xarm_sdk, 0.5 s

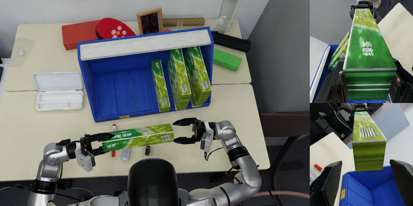R 231 -81 245, -7 100 6, 62 0 78, 60. L 198 122 269, 25 -95 -16, -60 -3 -80, 36. Camera -12 6 1035, 40 -3 -91, -3 -100 1
right.set_servo_cartesian([230.9, -81.5, 244.8, 85.5, -38.2, -173.0])
right.set_gripper_position(620)
left.set_servo_cartesian([198.4, 122.1, 268.7, -101.3, -35.6, -158.6])
left.set_gripper_position(370)

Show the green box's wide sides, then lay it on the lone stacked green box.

right.set_servo_cartesian([226.6, -55.7, 247.9, 86.7, -37.4, -172.8])
right.set_gripper_position(253)
left.set_servo_cartesian([201.6, 96.3, 263.2, -102.2, -35.8, -158.5])
left.set_gripper_position(247)
